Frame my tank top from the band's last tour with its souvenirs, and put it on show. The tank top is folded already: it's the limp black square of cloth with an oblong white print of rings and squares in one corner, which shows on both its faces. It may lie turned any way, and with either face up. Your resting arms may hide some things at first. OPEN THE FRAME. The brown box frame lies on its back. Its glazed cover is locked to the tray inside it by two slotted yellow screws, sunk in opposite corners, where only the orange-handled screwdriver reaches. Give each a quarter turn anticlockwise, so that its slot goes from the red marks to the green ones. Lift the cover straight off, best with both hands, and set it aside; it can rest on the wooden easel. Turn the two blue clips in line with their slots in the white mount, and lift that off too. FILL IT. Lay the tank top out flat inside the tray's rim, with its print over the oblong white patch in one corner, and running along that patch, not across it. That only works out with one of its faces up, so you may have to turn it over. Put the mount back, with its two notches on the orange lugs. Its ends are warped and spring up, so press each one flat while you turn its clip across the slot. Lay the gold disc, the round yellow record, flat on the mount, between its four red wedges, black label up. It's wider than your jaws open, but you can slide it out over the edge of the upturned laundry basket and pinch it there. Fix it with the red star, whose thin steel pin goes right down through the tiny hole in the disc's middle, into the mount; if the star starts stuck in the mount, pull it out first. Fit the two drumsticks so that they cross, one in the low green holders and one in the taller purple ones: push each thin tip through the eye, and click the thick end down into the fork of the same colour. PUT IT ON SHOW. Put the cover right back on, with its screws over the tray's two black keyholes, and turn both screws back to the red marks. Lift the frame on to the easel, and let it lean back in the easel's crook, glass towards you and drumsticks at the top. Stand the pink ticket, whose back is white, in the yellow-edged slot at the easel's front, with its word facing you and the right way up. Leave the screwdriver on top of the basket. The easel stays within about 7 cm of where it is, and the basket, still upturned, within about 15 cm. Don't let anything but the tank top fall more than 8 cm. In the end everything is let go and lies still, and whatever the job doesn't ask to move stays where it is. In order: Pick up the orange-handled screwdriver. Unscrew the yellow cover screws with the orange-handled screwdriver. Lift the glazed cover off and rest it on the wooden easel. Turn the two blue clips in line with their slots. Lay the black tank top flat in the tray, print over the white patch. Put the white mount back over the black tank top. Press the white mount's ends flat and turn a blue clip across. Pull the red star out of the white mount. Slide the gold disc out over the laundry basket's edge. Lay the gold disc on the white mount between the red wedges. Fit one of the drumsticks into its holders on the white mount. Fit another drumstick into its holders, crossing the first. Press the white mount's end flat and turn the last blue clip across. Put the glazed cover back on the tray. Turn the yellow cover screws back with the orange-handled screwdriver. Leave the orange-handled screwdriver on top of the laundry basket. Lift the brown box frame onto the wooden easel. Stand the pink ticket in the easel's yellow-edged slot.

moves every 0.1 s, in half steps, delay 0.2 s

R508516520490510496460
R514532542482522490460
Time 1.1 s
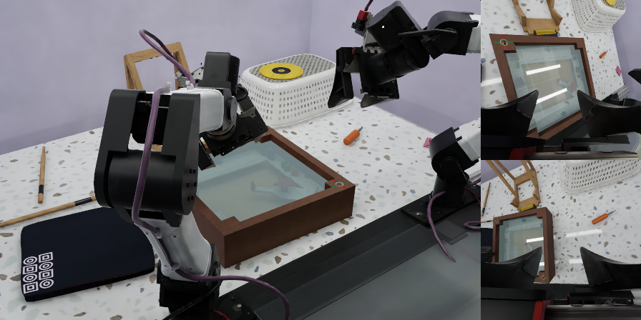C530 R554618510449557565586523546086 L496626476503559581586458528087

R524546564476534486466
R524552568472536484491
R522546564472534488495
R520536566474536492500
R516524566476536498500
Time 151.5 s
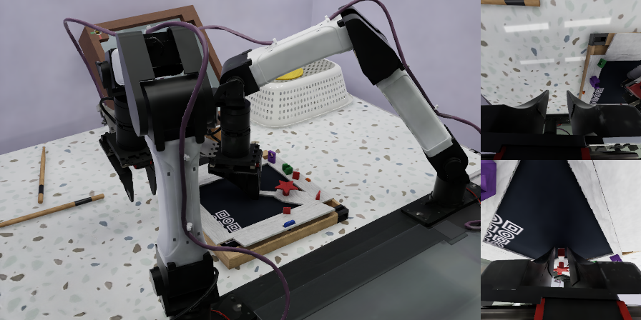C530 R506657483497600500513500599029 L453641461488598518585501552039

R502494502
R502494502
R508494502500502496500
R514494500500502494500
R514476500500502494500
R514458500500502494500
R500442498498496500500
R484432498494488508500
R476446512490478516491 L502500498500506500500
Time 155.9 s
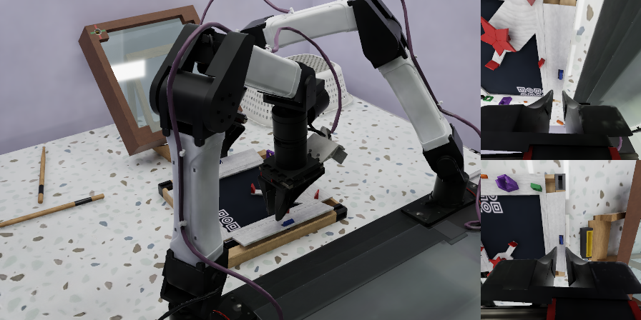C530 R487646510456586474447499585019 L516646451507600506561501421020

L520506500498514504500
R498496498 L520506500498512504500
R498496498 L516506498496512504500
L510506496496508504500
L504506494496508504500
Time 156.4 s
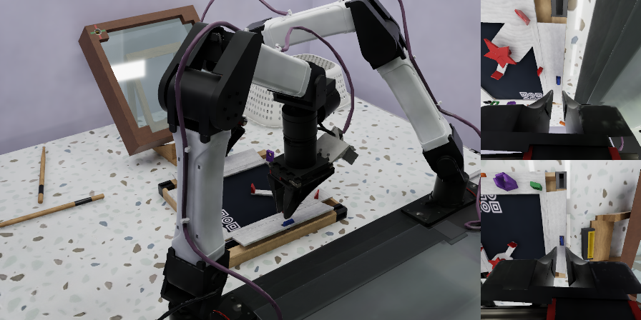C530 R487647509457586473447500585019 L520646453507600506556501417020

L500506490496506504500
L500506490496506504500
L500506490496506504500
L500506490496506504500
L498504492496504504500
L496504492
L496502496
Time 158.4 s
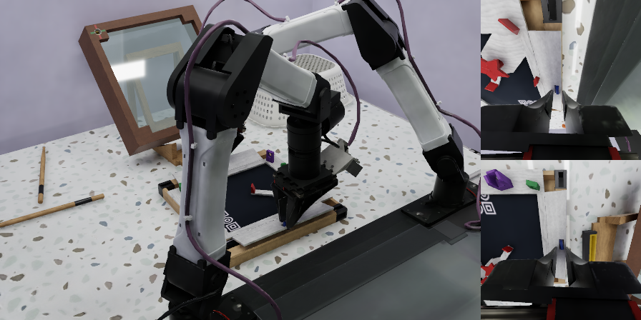C530 R486652509456586473447499585019 L521653453506600505553501415020

R500530502 L492520496
R500528502 L492520496
R500528502500500496486 L492520496500498500486
R500528502500500496486 L494516496498498500486
R502528502500500496488 L494514496498498502490
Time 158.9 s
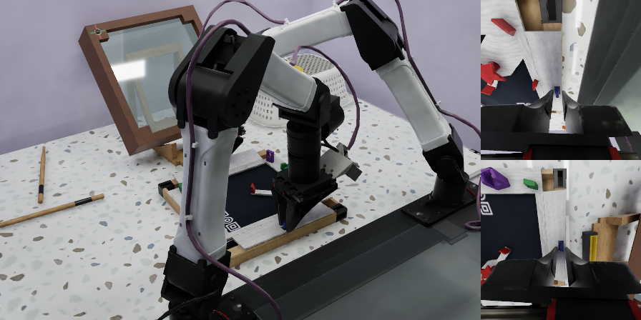C530 R486653509455585473447498585019 L521654453506600505553501415018

R504528500500500494495 L494510496
R504528500500500494495 L494510496
R504528500500500494495 L494510496
R498526504500506496490 L494510494498492502500
R492524508500514498490 L494510494498486502500
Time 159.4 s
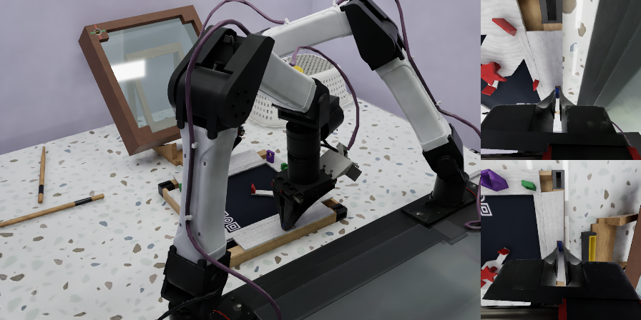C530 R485653510455585474447498585012 L521655453506600505553501415007

R494524510500530498490 L494510494498470502500
R496524510498546496490 L496510494496454500500
R496524510498560498490 L496508494496442500500
R498524508500568496490 L496508494496436500500
R500524508500574494490 L496508494496430500500
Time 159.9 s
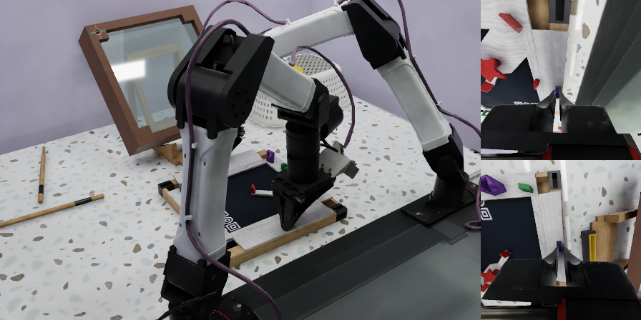C530 R485653510451584477456499590013 L521655453506600507563501422007

R502524508498578494490 L496506494496426500500
R504524508496582494490 L496506492496426500500
R506524506494584494490 L498506492496426502500
R508524504492586494490 L496506494496426502500
R510524504490588494489 L498506492496426502500
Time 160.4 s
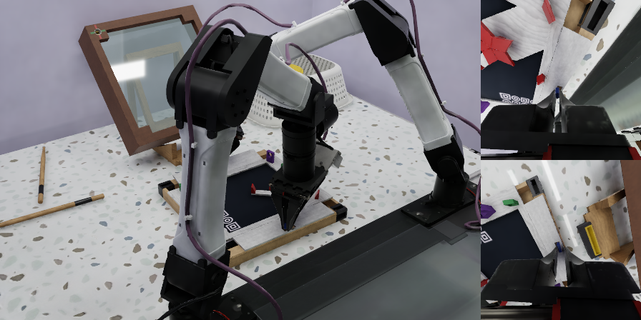C530 R485653510447584495485496599017 L521655453504600508585501448007

R512524502488590496488 L498504492496424500500
R512524500486594496487 L498504492496424500500
R514524500486598496486 L500504492496424500500
R516524498484600498484 L500504492496426500500
R518524496484604498483 L500504492496426500500
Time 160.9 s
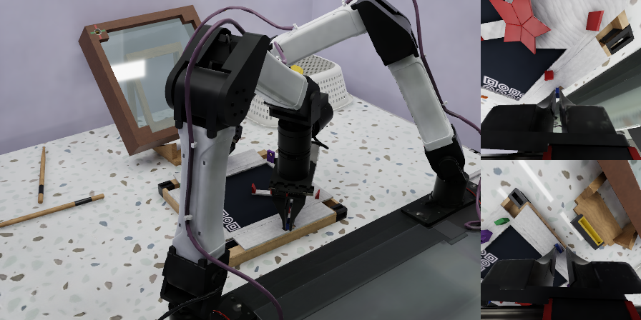C530 R485653510448585510511495599023 L521655453501600509598501479007

R520524496482608500482 L500502494498428500500
R520526496480612500481 L502502496498428498500
R522524504486604498490 L502500496500430498500
R522522502488594496488 L502500498500430498500
R520522502492590496487 L504500498500430500500
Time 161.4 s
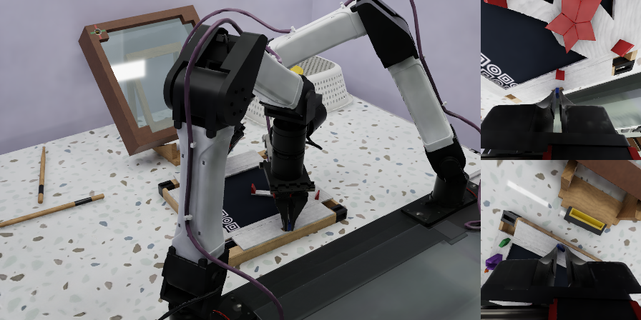C530 R486653509456585529555499584019 L521655453498600507598501521007

R512520500494578498487 L504500498500436500500
R502516500496570500490 L502500496502442500500
R500516502496552502490 L502498498502458498500
R500516502498538502490 L504498498502472498500
R492516504498524506493 L504500498500482498500
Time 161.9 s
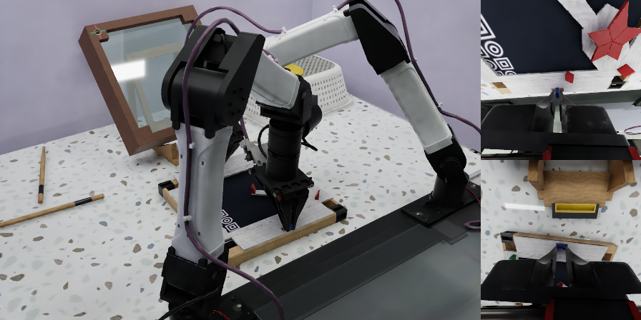C530 R487653508472587541581499559013 L521655453495600506586501551007

R484508504500514508500 L504500498500488500500
R482506504502510508509 L504500498500490500506
R482506504502508506509 L504500498500492500506
R482506504502506506507 L504500498500492500505
R488506508502506504500 L506500500502494498500
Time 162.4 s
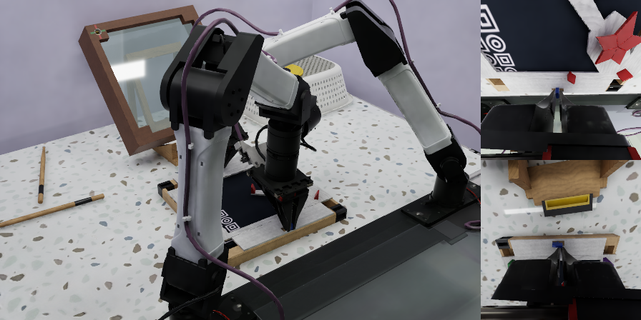C530 R487654508474587542586500552012 L521655453495600505584502555011

R490506508 L506500500502494498500
R490506508 L504500500
R494506506502504500500 L502498496500496500500
R498508506 L500498492
R498496506 L500488492
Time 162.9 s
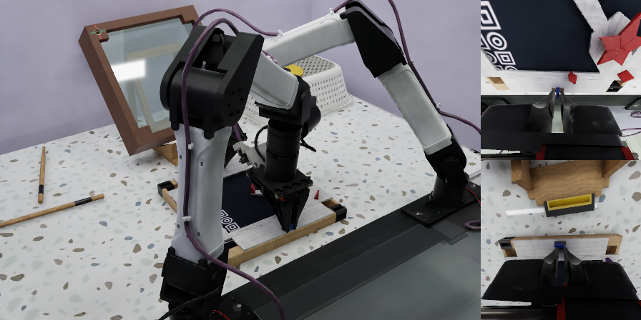C530 R487654508474587542586501551013 L521655453495600505582502557012

R498486506 L500476492
R504476506502504496500 L496466486496500502500
R512468504502502494500 L492456480494500504500
R498436502500504502500 L500428490498500500500
R482406502498504512500 L508402498502500496500
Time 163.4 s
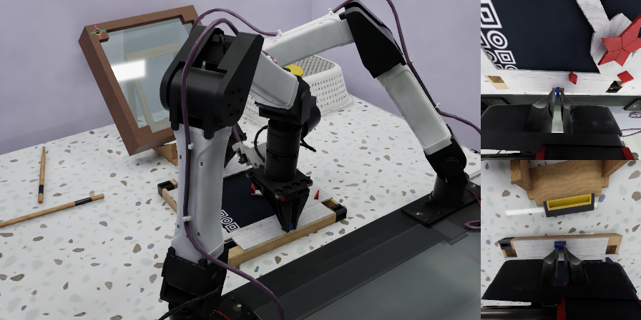C530 R487654508476588542586500550013 L521654452494600504581502558012

R490406528496512516487 L508410530500492494540
R508416556494520518488 L504428556498484492540
R530438570494524514494 L496456560494480494540
R540434590492530516500 L488480566488476498516
R542424596492532522500 L490488566484476498511
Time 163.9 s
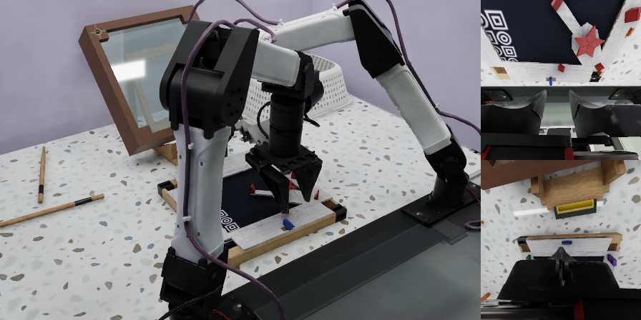C530 R484648510472588538588508546000 L523643461498600506578497562055

R532414584494528524500 L496480562488478498500
R528408580496528528500 L500476570494480496500
R522408580498528530500 L498476568496482496500
R524414578498526528500 L498478572496484494500
R528414588498530530500 L496480548496488496500
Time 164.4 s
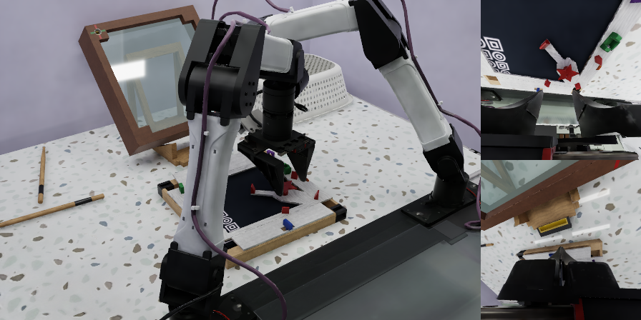C530 R489645523473589536594516530000 L523644474499600501570500572065

R530412594498532530500 L492482518494492498500
R528414584500528530500 L494480492494496500500
R528410586500528530500 L496476488
R528406588502528532500 L498476492
R526408580502526530500 L498476494
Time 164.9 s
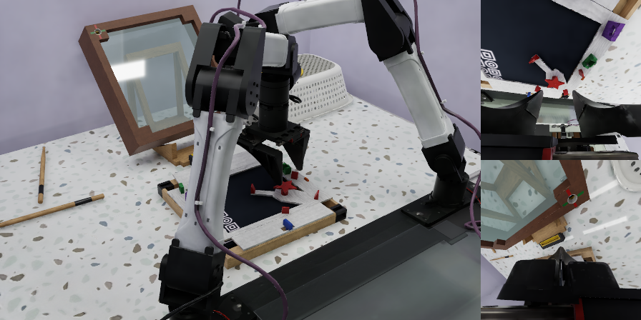C530 R493640539470588536595529510000 L523645483501600500565499576065

R528404588504530532500 L498478496
R528398592504530534500 L498484498
R522394586506528534500 L498490498
R524386592508528534500 L498494500
R522380598510530536500 L500494502
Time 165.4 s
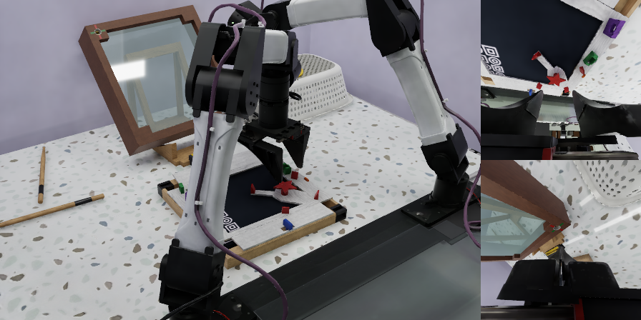C530 R498638552467588535592538491000 L523643482500600498564501577065

R518384592510528536500 L500494504
R522390596510528534500 L500494504
R524396596510528534500 L500494504
R522400596510528532500 L502494502
R522410600510528532500 L502496502
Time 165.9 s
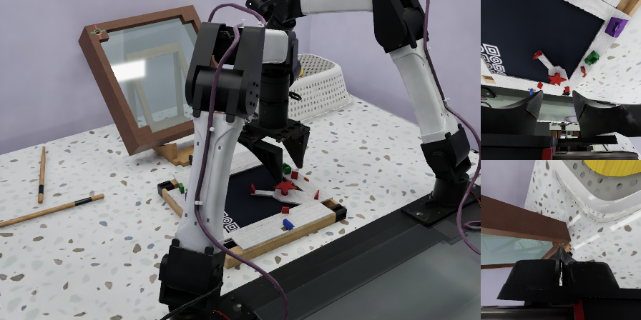C530 R502629567461583540582551475000 L523642482500600498564501577065

R520418604510528532500 L500496502
R520426606512528532500 L500496502
R516436580512520526500 L500496502
R520448582512520526500 L500496502
R522454588512522526500 L500496502
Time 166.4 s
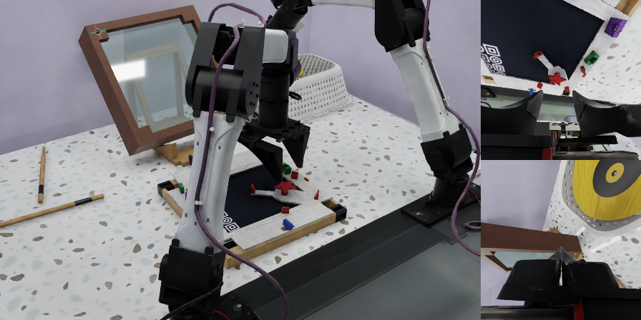C530 R505622584456576547569563463000 L523642482500600498564501577065

R526462600512524528500
R534476608510528528500
R534478608512528528500
R530474602514526528500
R522466576514520522500
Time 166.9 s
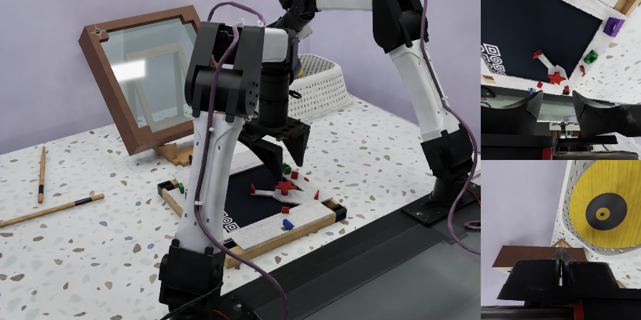C530 R509626598454572552555569454000 L523642482501600499564500577065

R522472562512516518500
R522476554510514514500
R524480550510512512500
R528486548508512508500
R530484544508510506500
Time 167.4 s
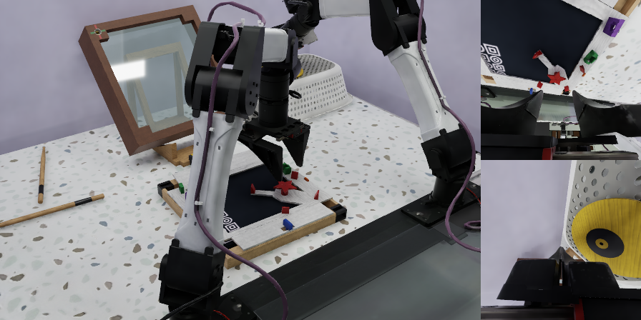C530 R510628606453567557545574450000 L523642482501600499564500577065

R526478540508510506500
R524474536510508506500
R522468536510508506500
R522466536512508506500
R524468536510508506500
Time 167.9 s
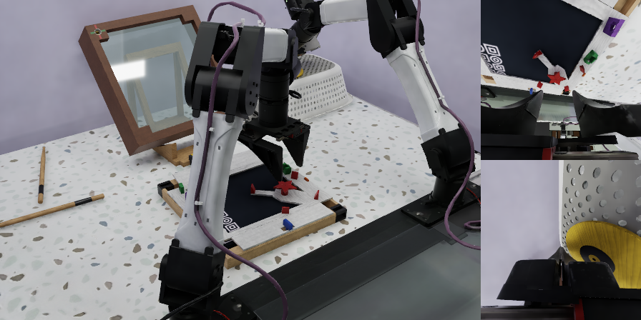C530 R512633610453568557542574447000 L523642482501600499564500577065

R522466534512508504500
R520462530510508504500
R518458526512506502500
R518456526512506502500
R518454526512506502500
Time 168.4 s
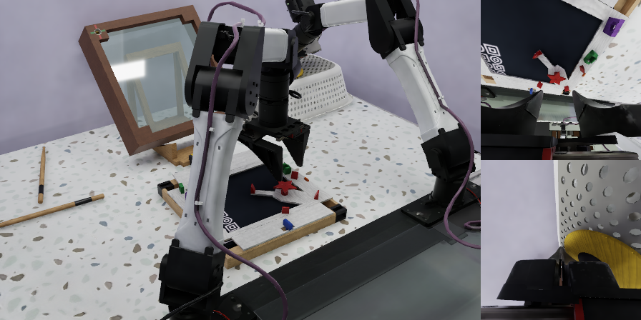C530 R513635612454567557540574446000 L523642482501600499564500577065

R518454526512506502500
R516454524512504504500
R510460518510504502500
R506470510508502502500
R500476502506500500500
R498480498
